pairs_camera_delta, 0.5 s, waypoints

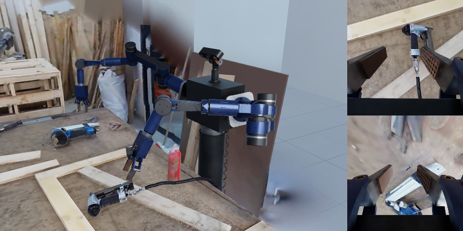R -646 -36 2228, -2 96 27, 95 10 -30, 49. L -186 236 1264, -45 87 19, -31 -35 88, 62. Base. Camera 841, 0 -94 -34

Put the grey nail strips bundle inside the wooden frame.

R: position x=+6 y=-33 z=+75 rotation rx=+4.1 ry=+12.1 rz=+3.5 grip=-1 | L: position x=+0 y=+0 z=+0 grip=+2 | base forward=+0 left=+0 turn_left=-0.3
